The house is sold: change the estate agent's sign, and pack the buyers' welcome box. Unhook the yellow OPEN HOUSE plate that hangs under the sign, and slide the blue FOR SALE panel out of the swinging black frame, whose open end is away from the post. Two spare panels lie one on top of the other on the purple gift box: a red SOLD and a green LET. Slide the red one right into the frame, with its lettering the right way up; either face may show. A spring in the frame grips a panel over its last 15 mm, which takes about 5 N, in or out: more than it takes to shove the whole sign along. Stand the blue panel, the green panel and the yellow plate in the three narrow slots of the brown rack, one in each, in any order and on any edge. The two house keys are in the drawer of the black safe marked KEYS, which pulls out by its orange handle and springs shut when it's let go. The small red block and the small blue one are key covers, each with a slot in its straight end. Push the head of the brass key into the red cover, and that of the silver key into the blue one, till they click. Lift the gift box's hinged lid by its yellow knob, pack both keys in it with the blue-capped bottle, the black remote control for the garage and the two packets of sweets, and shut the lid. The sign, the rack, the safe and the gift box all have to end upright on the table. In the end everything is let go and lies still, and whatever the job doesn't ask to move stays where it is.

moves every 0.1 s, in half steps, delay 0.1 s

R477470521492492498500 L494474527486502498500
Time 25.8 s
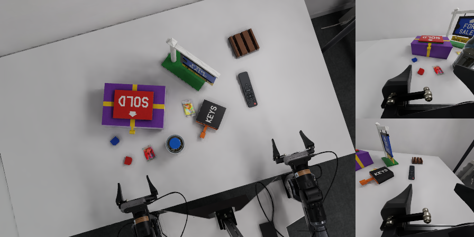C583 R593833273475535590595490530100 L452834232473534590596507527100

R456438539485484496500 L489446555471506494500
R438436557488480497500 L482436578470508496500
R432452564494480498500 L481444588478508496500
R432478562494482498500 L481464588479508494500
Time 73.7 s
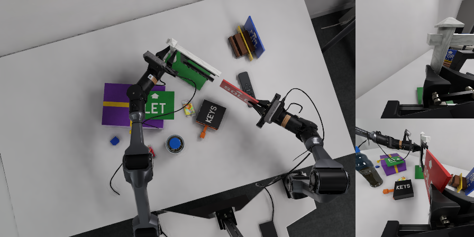C583 R557830306420533550554501584006 L489827355557516580582500442021

R487500515
R489500516
R487500515
R485500515
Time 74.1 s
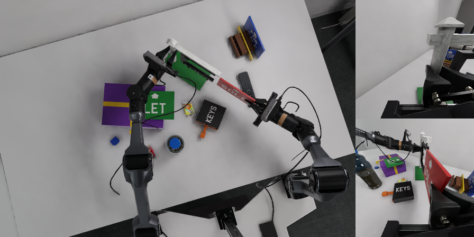C583 R555830307420533551554500584006 L489827355557516580582500442021

R490502512
R495502509
R500500506
R501500504
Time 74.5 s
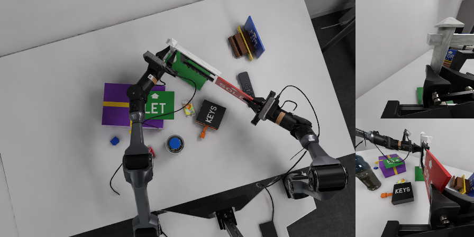C583 R554830308421533551554500584006 L489827355557516580582500442021

R499500504
hold
hold
hold
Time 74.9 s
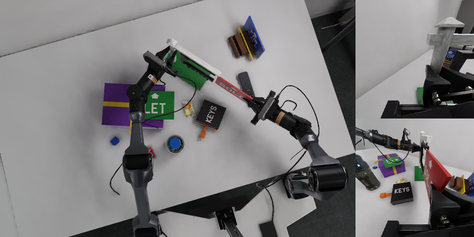C583 R554830308421533552555500584006 L489827355557516580582500442021

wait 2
R497498503
R495496505
R492496506
R492500506
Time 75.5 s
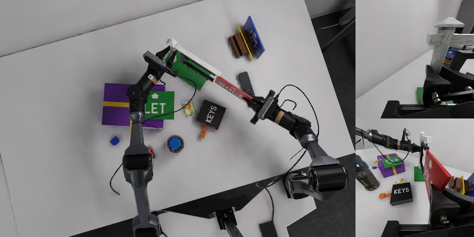C583 R553830309421533552555498584006 L489827355557516580582500442021

R492500506
R492502506
R490502507
R489504509
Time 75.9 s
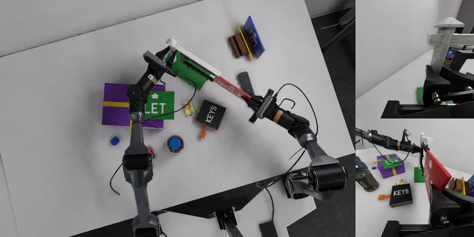C583 R552829310421533552555498584006 L489827355557516581582500442021

R491504510
R496502507 L506500500
R498502506 L508500500
R498502506 L509500498
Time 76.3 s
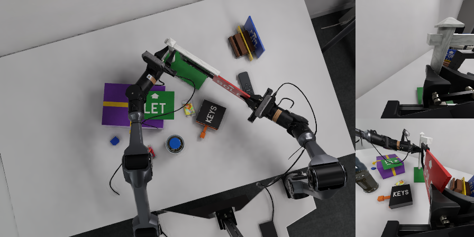C583 R551830310421533552555498584006 L488827355556516581582500443021

R498502506 L509500498
R498502506 L508500500
R499502504 L509500498
L509500498
L509498498
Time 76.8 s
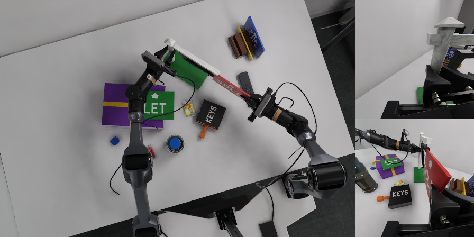C583 R551830311421533553555498583006 L488827355556516581583500443021

L509500498
L509498498
L509498498
L509498498
R513504491499500502495 L509498498
R528506483 L509498498
R537510473502496507495 L509498498
R540514468504494509495
R530510467506492510495 L489498501
R508504479504494507495 L478500504
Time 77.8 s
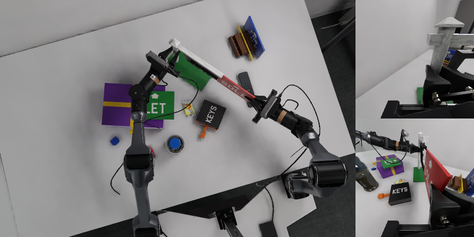C583 R557832309420530553556501583006 L492827354559516579580500440021

R493498490503494505495 L476500506
R487498494 L477500506
R489494495 L478500504
R490492497 L482500503
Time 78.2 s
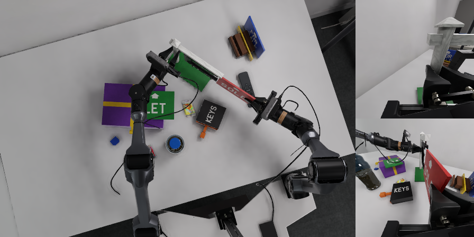C583 R555832309419529551554502584006 L492827354559516579580500440021

R489494501 L484500504
R489494503 L486500504
R488494505 L489500503
R494494500 L489500503
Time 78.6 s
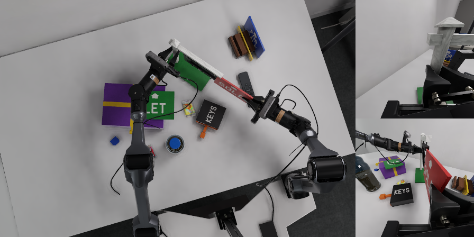C583 R553832310419528551553502585006 L492827354559516579580500441021

R499496498 L489500503
R502496494 L491500504
R504496495 L491500504
R504496495 L493500502
